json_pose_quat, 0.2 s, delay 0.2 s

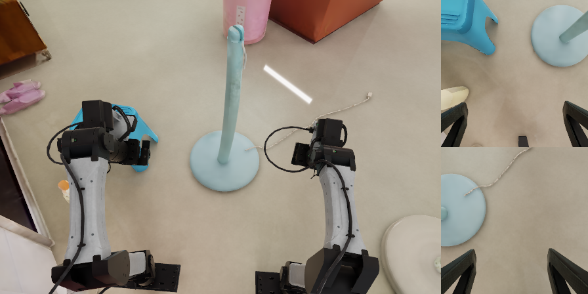R 354 -268 357, 54 -6 -84, -17 -98 -4, 70. L 277 272 434, 47 -1 -88, 0 -100 1, 98. Camera -101 -10 1056, 56 3 -83, 7 -100 1
{"right": {"position": [0.354, -0.268, 0.357], "rotation": [0.006, 0.954, -0.088, 0.285], "gripper": 0.070}, "left": {"position": [0.277, 0.272, 0.434], "rotation": [0.007, 0.970, 0.002, 0.244], "gripper": 0.098}}

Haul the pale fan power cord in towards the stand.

{"right": {"position": [0.410, -0.271, 0.322], "rotation": [0.015, 0.930, -0.158, 0.333], "gripper": 0.063}}
